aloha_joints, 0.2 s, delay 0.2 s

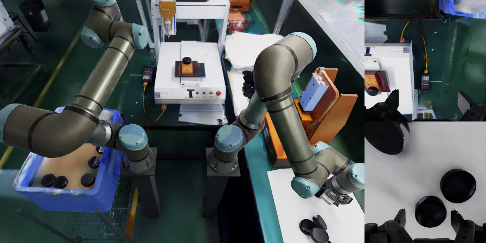R joints -48 -83 129 -134 -75 -88, -175 -639 63, 21 -17 -96, 76 65 5, 70. L joints 72 -126 111 -103 -82 -15, 377 271 436, 47 1 -88, 0 100 2, 88. Camera -562 -6 998, 64 0 -76, 1 -100 1
[1.259, -2.194, 1.943, -1.798, -1.423, -0.258, 1.00, -0.845, -1.450, 2.247, -2.344, -1.303, -1.534, 0.80]

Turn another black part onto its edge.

[1.259, -2.194, 1.943, -1.798, -1.423, -0.258, 1.00, -0.992, -1.395, 1.991, -1.996, -1.417, -1.429, 0.93]
